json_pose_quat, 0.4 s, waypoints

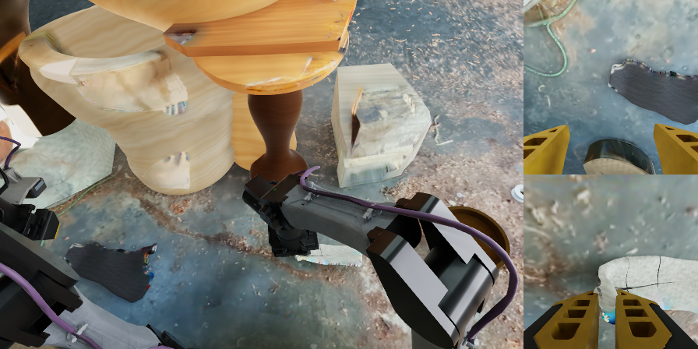R 243 -2 36, 3 -12 -99, 8 -99 12, 9. L 217 547 171, 7 11 -99, 7 -99 -11, 70. Camera -4 13 712, 56 9 -82, 5 -100 -8
{"right": {"position": [0.243, -0.002, 0.036], "rotation": [0.059, 0.997, 0.042, 0.015], "gripper": 0.009}, "left": {"position": [0.217, 0.547, 0.171], "rotation": [0.055, -0.997, -0.034, -0.036], "gripper": 0.070}}

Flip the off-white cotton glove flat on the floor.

{"right": {"position": [0.241, -0.009, 0.028], "rotation": [0.080, 0.996, 0.039, 0.005], "gripper": 0.000}, "left": {"rotation": [0.054, -0.997, -0.034, -0.036]}}
